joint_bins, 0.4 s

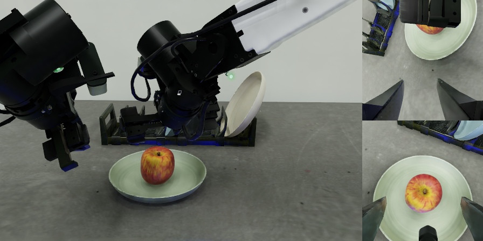R joints 58 94 63 -18 22 22, 289 28 122, 63 31 -71, 45 -89 0, 88. L joints -62 54 43 -45 -35 18, 200 145 158, 70 -14 -70, -68 -41 -60, 38. Camera -227 -31 345, 93 5 -35, 5 -100 0

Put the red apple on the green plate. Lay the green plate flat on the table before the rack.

129 127 130 125 128 128 255 128 128 128 128 128 128 110
